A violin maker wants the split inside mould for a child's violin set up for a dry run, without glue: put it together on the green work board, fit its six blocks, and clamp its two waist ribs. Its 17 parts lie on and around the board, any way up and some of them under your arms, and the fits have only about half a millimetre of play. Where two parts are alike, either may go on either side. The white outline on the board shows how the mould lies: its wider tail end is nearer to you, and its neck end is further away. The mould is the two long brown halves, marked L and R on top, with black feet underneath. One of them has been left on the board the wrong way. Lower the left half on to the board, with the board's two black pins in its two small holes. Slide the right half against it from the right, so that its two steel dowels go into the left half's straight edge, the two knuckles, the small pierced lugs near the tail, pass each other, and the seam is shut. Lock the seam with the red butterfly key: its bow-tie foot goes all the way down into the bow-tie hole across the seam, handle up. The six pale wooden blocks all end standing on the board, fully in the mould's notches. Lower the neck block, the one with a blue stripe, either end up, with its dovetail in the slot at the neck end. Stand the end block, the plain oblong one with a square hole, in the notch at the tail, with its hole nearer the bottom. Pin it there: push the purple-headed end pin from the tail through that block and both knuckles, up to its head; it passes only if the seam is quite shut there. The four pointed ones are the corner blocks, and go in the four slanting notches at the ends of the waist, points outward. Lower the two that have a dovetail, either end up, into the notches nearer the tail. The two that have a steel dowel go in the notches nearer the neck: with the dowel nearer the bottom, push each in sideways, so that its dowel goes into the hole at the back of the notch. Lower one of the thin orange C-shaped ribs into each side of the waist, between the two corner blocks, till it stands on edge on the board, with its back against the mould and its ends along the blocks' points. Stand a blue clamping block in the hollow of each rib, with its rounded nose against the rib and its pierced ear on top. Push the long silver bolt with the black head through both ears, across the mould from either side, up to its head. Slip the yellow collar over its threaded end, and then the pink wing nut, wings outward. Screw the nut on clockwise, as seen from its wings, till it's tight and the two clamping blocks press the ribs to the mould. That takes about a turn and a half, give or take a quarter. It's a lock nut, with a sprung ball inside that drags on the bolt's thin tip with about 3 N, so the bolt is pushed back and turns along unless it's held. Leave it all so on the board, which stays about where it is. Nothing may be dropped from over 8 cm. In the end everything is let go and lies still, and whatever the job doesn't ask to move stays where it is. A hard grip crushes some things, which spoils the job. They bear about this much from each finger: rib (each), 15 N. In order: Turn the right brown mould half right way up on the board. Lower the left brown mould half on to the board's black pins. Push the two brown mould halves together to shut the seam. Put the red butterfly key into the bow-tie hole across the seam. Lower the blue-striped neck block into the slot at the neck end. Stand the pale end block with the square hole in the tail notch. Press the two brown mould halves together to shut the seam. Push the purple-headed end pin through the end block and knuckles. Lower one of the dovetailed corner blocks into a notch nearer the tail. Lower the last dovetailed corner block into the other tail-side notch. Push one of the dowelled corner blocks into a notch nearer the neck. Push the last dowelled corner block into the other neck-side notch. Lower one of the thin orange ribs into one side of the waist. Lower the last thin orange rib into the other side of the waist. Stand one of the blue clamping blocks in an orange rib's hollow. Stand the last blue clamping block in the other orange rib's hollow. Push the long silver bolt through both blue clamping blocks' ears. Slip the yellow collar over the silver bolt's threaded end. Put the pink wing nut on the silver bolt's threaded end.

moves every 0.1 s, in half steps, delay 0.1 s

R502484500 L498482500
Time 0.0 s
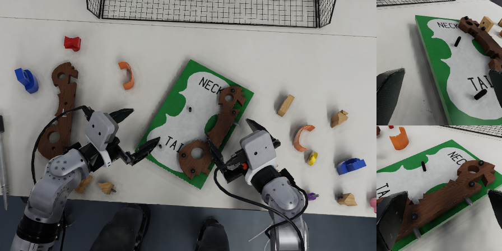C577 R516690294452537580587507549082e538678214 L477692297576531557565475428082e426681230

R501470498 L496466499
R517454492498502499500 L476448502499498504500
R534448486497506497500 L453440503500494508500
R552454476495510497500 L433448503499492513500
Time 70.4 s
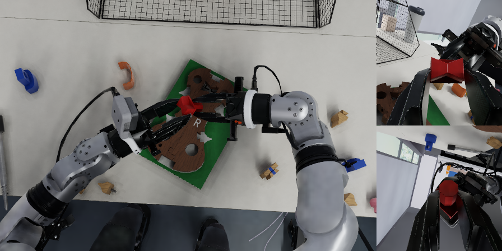C577 R498669299409538514496527404015e542638251 L496666298589490545539465415040e424675245

hold
hold
hold
L482502494
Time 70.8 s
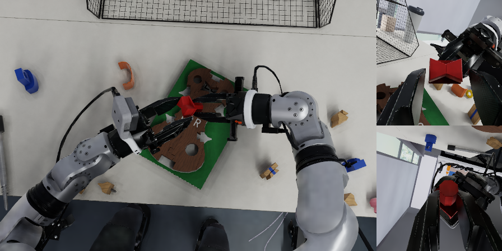C577 R498669299409539514496527404015e542638251 L497666298589490545539465415041e423675244

L468504485
L456502479
L458496477
R487478507502504516490 L442494491499496506518
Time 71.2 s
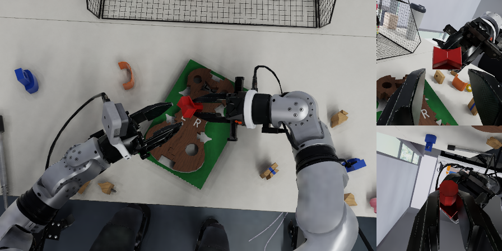C577 R498669299409539514496527404015e542638251 L490668295589491545540465415041e418673241

R475458514503508532490 L427492505497490515518
R476460514503508530490 L445492509499490513510
R478460513503506530490 L445492511497488513500
R478458513501508533490 L433494513496486517500
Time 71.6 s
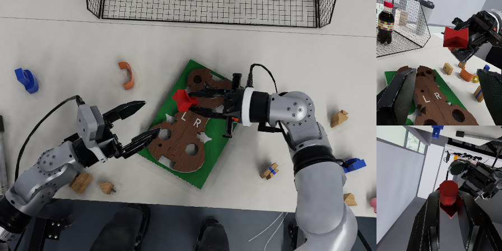C577 R495663301405526518489527404015e542639251 L480667295587499550547468418059e411667237

R481456515501508533490 L426496515494484520500
R485456514502510534490 L424490516494484520500
R487454515500510535490 L420488519494482520500
R487456513500508535490 L420490519495484522500
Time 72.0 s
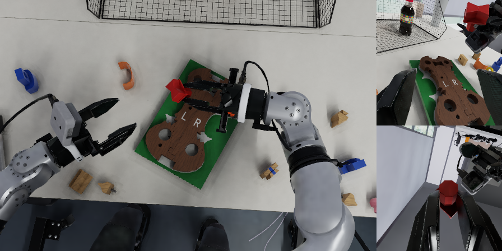C577 R492657303403509524479524405015e541640252 L467668297581514557559473424059e405659233

R489454515500508535490 L420486519497484521500
R493454516500510535490 L414488520497482521500
R497454515500510535490 L416488519497482521500
R499454515498510535490 L415486522499482521500
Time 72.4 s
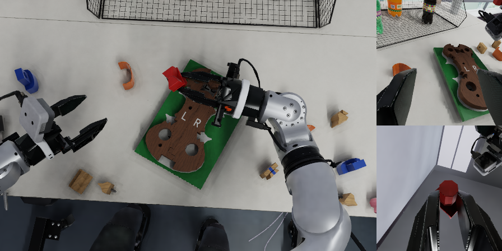C577 R491650306405492529470519407015e541642252 L454667299573527563568479430059e402651230

R501458514498510535490 L417486521499482523500
R503460514497510531490 L419488521499484521500
R502472510499506523490 L442490516500488516500
R504476507499504521490 L448492514499488515500
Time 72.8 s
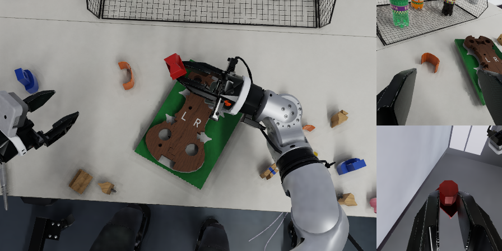C577 R492644308409477534462512408015e541643251 L443666301564536568575486436059e400647227

R506480507498504519490 L453494511499490513500
R506480507498506519490 L451496511499490513500
R503482505499504515490 L457496510499490513500
R503486503499504515490 L463496509498492511500
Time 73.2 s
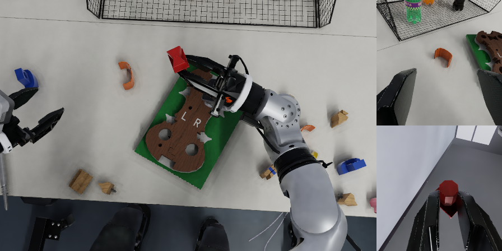C577 R492642309412471537459508409015e541644251 L437666302559540570579490439059e400645227

R503486503499502513490 L469496507500492508500
R503488503499502513490 L469496509500492508500
R501488504498502511490 L469498507500492508500
R500490502498502511490 L469498507500492508500
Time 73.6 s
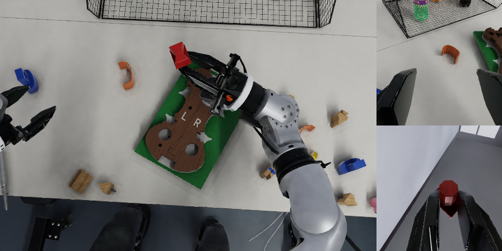C577 R493640310414467539457505410015e541644251 L434665303556543571580493441059e400644227

R500492502498502509490 L475498506499494506500
R502494501500500508490 L481498505499496504500
R502496500 L484498504
L487498505
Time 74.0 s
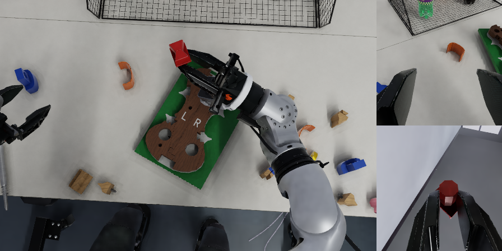C577 R493639311415464540456504410015e540644252 L432665303555544571581494442059e400643227

L487500505
L487500505
L490500502
L494498501
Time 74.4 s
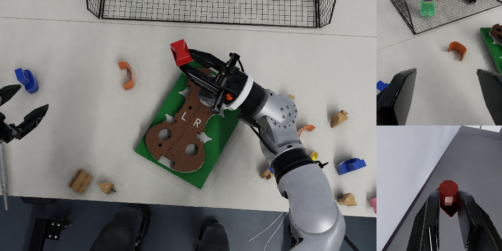C577 R494639311416464540456503410015e540645252 L431665304553545572582495443059e400643227

hold
hold
R508486508497506515490 L468498505500494508500
R518470516493510530490 L439496510498488517500
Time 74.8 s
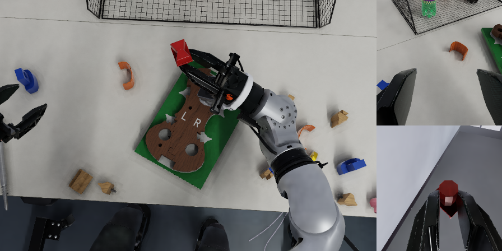C577 R494638311417462540456502410015e540645251 L430665304553545572582496443059e400643227

R516474515494510526490 L446496508497490515500
R522472515494510528490 L472498504498494509500
R527472518491512533490 L494500501
R536468522489514542490
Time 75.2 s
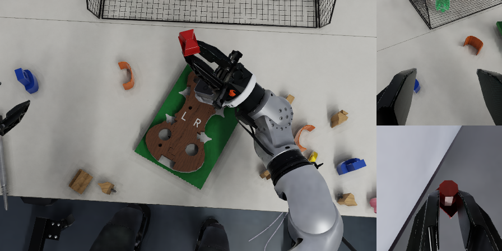C577 R498634314428449548450489414015e540647251 L423665305546549574585501447059e400641227

R538470522488514544490
R540476523488514544490
R544478523488514544490
R544484523488512544490
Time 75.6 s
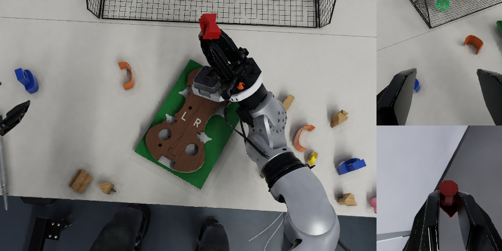C577 R505630318448437558448469420016e540649251 L423665305546550574585501447059e400641227

R546488522485512542490
R546494520483512543490
R548498520483512543490
R545504518483510543490
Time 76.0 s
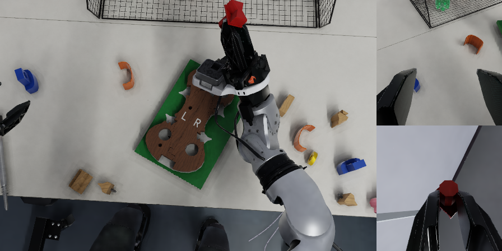C577 R514629322470433568453448429016e539651250 L423665305546550573585500447059e400641227

R545508518483510541490
R543512517483508541490
R541516517483508541490
R539522516481506541490
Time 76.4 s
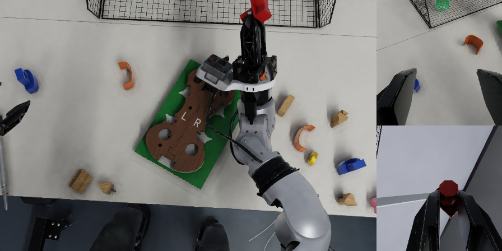C577 R521632325490436576462432437016e539653250 L423665305546550573585501447059e400641227

R538526514481506541490
R533530511481506541490
R529532512481504541490
R527534510481504541490
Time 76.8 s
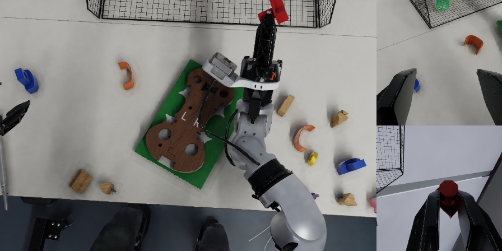C577 R529638328512447584481416450016e538656249 L423665305546550574585501447059e400641227

R525538509481502541490
R518542508481502541490
R516542507480500539490
R512544506480500539490
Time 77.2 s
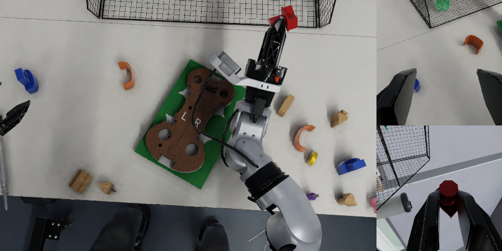C577 R535647329526464589503408462016e537658248 L423665305546550574585501447059e400641227

R507546503480498539490
R502548501481498541490
R498546500483498541490
R494546499483496541490
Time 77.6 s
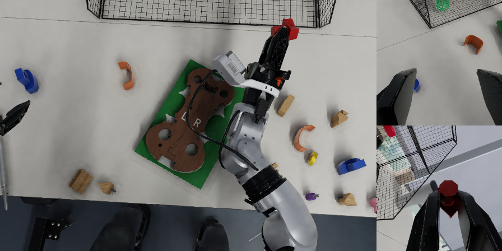C577 R537657329534484593526407474016e536661247 L423665305546550574585501447059e400641227

R489546498482496539490
R485546497483494541490
R479546497483492541490
R476542493483492541490
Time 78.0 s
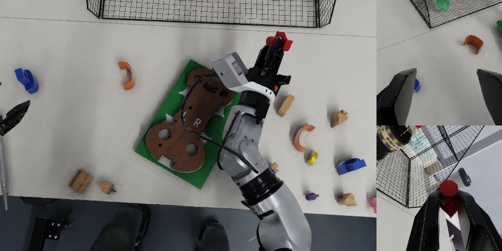C577 R536667329535505594549414486016e535663246 L423665305546550574585501447059e400641227

R470540493483492541490
R465538492485490541490
R463538490485490541490
R460532489485490541490
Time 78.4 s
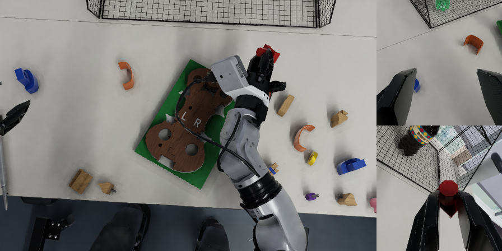C577 R532676327529524593570429497016e534665245 L423665305546550574585501447059e400641227

R454528488487488542490
R452524487487488542490
R450522487487488542490
R447516486489486542490
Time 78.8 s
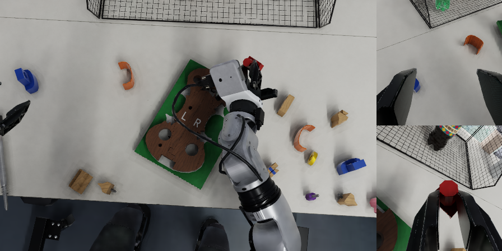C577 R525682324516540590586450507016e532667244 L423665305546550574585501447059e400641227

R447514484489486542490
R445508482492484543490
R441502483492484543490
R458496489496488528490
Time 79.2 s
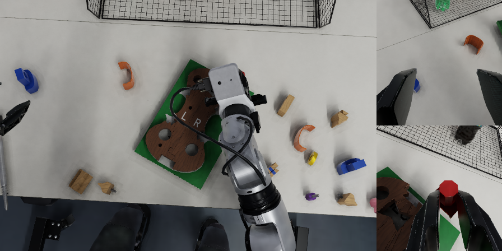C577 R519685322501548588595471515016e531669243 L423665305546550574585501447059e400641227

R460494489497490523490
R464494488497490521490
R462494488497488523490
R469492491500490518490
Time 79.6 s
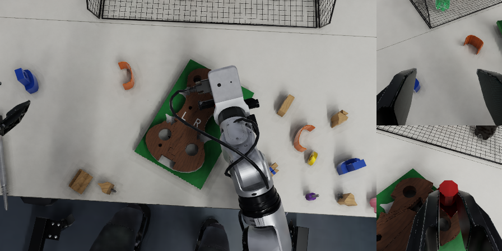C577 R513686319488551585597489520016e530670242 L423665305546550574585501447059e400641227

R474498494501492514490
R476500493502492510490
R476502495502492510490
R476502495502494510490
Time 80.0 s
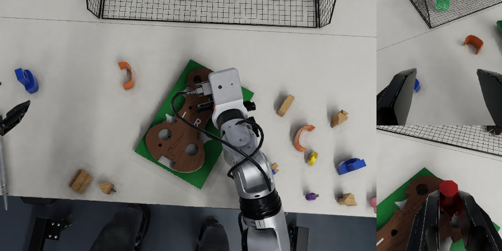C577 R510687318482552584597497523016e529671241 L423665305546550574585501447059e400641227

R477502497502494510490
R481500498503494505490
R485496499504496501490
R487494499504496499490
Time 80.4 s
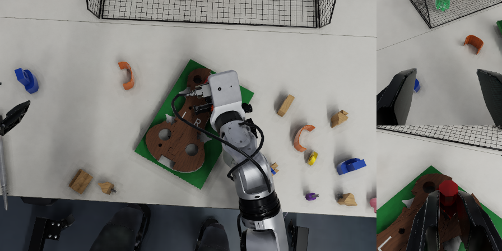C577 R509688318479551583597502524016e529672240 L423665305546550574585501447059e400641227

R489494498
R489494498
R489494498
R492494500
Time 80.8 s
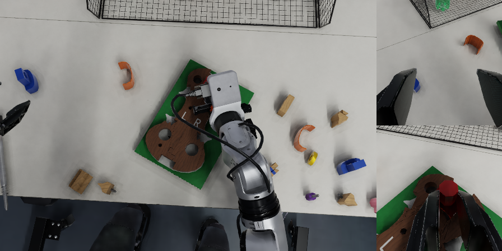C577 R508688317478551583597502524016e529672240 L423665305546550574585501447059e400641227

R494496499
hold
hold
hold
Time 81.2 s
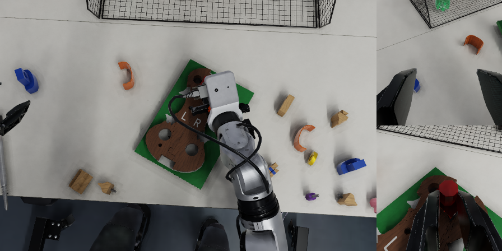C577 R507687317477550584597501525016e529672240 L423665305546550574585501447059e400641227

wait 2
R502504500502500501490
R505506497506500501490
R503508497
R504506501
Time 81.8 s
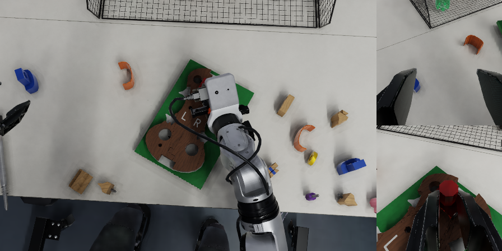C577 R507688317477549584597502525016e529673239 L423665305546550574585501447059e400641227

R500506502
R502508501
R504510501
R504510501
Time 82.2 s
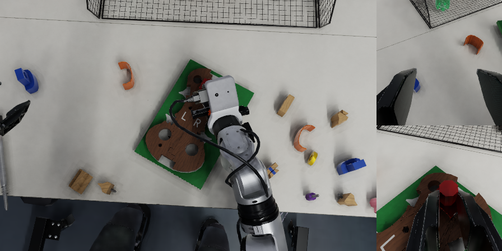C577 R507689317477547585597501526016e529674238 L423665305546550574585501447059e400641227

R504512501
R504512499
R502510500
R502508500
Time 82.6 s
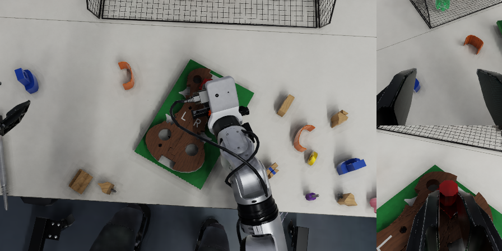C577 R507690317477547585597501525016e529674237 L423665305546550574585501447059e400641227

R502506500
R502504500
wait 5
R500506500
R500512500
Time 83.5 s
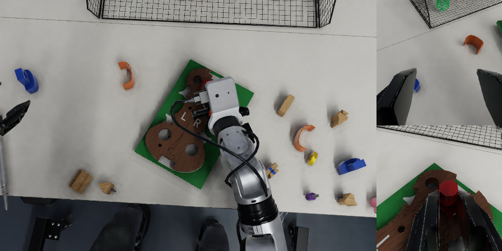C577 R508691317477547585597501525016e529674237 L423665305546550574585501447059e400641227

R500512500
R498510500
R498510500
R500510500
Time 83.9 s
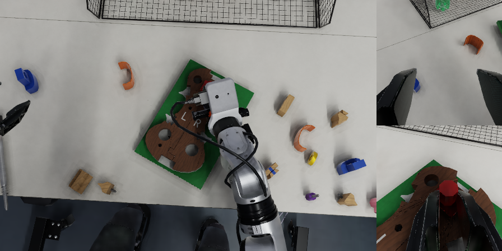C577 R508693317478548585597501525016e529674237 L423665305546550574585501447059e400641227

R500508498
R500508498
R500500500
R500500500500500500490
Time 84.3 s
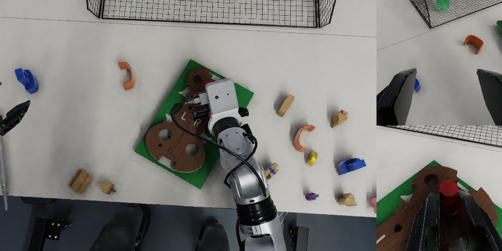C577 R508693317477546586597501526016e529675237 L423665305546550574585501447059e400641227

hold
hold
R500500500500500500523
R500500500500500500523
R500500500500500500517
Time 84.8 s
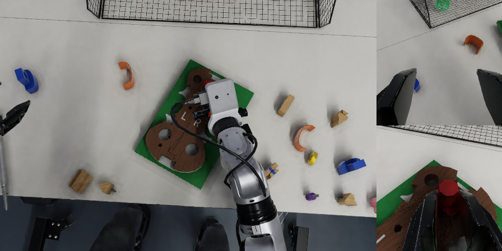C577 R508693317477547585597501526035e529675237 L423665305546550574585501447059e400641227

hold
hold
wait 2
R504490489
R505478478
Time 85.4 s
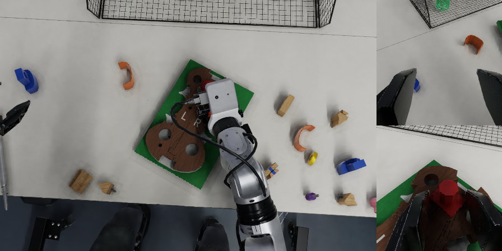C577 R508693317477547585597500526037e529675236 L423665305546550574585501447059e400641227

R515468459498498500500
R523462449498496500500
R537474438493488497515
R540482433491482496515
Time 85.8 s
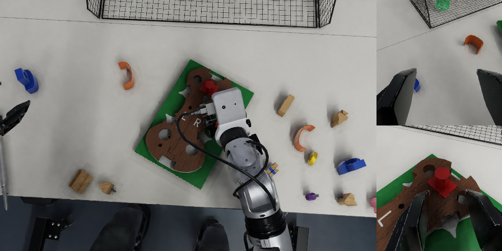C577 R512689309476549584596499528042e534675232 L423665305546550574585501447059e400641227

R538492442489482496509
R533494441489482498500
R539498440487482499500
R544498441489484496500
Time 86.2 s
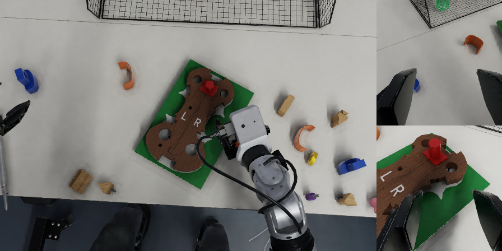C577 R520689298470556577592498538051e544672225 L423665305546550574585501447059e400641227

R542496441489482498500
R545496438489482498500
R545492444491484498500
R543490447493484497500
